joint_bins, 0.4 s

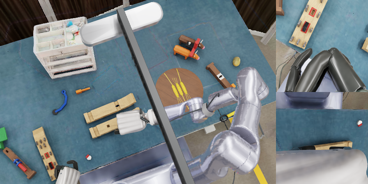R joints 41 -86 20 -100 -128 26 -21, 256 15 110, -3 21 -98, 0 98 21, 31, tips -14 96 114, -32 119 142, -31 74 86, -43 74 67, -58 71 57. L joints -8 -96 34 -69 102 107 76, 196 282 85, 49 4 -87, 51 -83 24, 38, tips 22 93 121, 45 121 143, 34 77 77, 47 83 63, 62 81 51. Camera -24 59 1262, 33 -12 -94, -35 -94 0

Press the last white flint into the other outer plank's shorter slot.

128 128 128 128 128 128 128 100 128 128 128 128 128 128 128 128 128 128 128 128 128 128 128 136 96 122 135 124 106 196 121 128 128 128 128 128 128 128 128 128 128 128 128 128 128 128
